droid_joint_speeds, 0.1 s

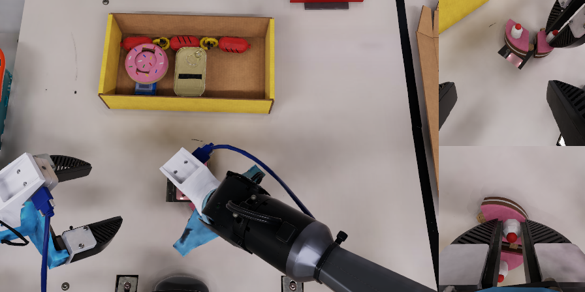R joints 55 96 -60 -2 49 12, 194 -16 190, 12 12 -99, -71 71 1, 20. L joints 16 64 -27 -55 63 97, 206 162 249, 31 -67 -67, -81 -56 19, 95. Camera 122 -29 834, 27 1 -96, 0 -100 -1

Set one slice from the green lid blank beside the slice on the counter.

[0.00, 0.00, -0.03, 0.00, 0.03, -0.01, 1.00, 0.00, 0.00, 0.00, 0.00, 0.00, 0.00, 0.00]
